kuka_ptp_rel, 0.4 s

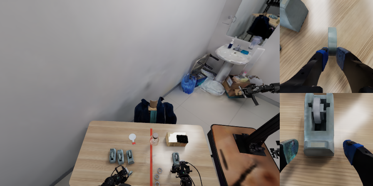R joints -15 24 -6 79 22 2 -11, 288 -229 45, 77 5 -64, 6 -100 0, 67. L joints 10 -61 44 83 -28 -16 -10, 186 183 42, 44 -55 -71, -77 -63 0, 12. Camera -69 66 1278, 68 4 -73, 6 -100 -1

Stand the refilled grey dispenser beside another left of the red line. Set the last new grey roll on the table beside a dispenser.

R: PTP_REL {A1 1.63, A2 -0.79, A3 -0.81, A4 -4.34, A5 -0.62, A6 0.72, A7 2.63}
R: GRIP(68.3)
L: PTP_REL {A1 -0.43, A2 0.82, A3 0.25, A4 -1.22, A5 0.56, A6 -0.29, A7 -0.44}
L: GRIP(0.0)
